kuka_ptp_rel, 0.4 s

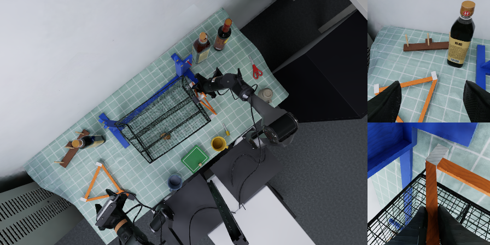R joints -5 94 -56 47 40 38, 376 -213 116, 40 47 -79, -85 -13 -51, 11. L joints 12 43 -47 4 42 -4, 239 359 297, 78 26 -56, 27 -96 -6, 59. Camera 252 -44 1085, 3 -2 -100, -63 -78 0

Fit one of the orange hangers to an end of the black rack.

R: PTP_REL {A1 -2.22, A2 3.21, A3 2.58, A4 10.33, A5 1.16, A6 -11.09}
R: GRIP(0.0)
L: GRIP(60.2)
